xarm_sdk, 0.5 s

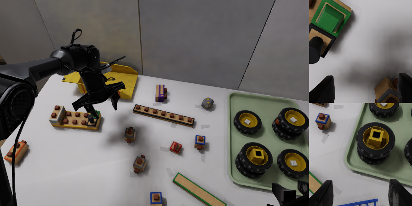R 196 -242 215, 68 22 -70, 31 -95 0, 51. L 382 248 88, -3 -10 -100, 68 -73 5, 57. Camera -20 -9 693, 61 14 -78, 22 -97 0
right.set_servo_cartesian([196.4, -241.9, 215.1, 179.9, -45.3, 18.4])
right.set_gripper_position(431)
left.set_servo_cartesian([382.4, 248.5, 88.4, 177.0, 4.9, 42.6])
left.set_gripper_position(487)

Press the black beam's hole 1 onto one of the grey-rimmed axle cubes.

right.set_servo_cartesian([196.4, -241.9, 215.2, 179.9, -45.2, 18.4])
right.set_gripper_position(430)
left.set_servo_cartesian([408.1, 207.9, 80.4, 178.5, 11.2, 66.0])
left.set_gripper_position(493)
